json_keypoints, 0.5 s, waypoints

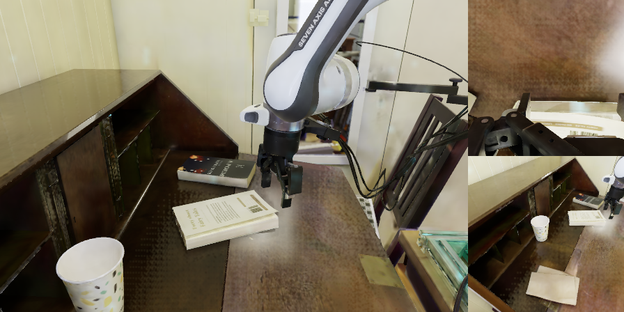R 402 -264 35, 5 2 -100, -46 89 -1, 88. Camera 443 396 428, 7 -91 -41, -100 -8 0
{"arm": {"points": [396.2, -265.9, 155.1, 426.8, -311.5, 35.6, 377.7, -215.6, 35.0]}}

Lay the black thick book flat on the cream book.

{"arm": {"points": [431.1, -239.1, 121.6, 453.2, -288.4, 1.7, 420.3, -186.0, 1.7]}}
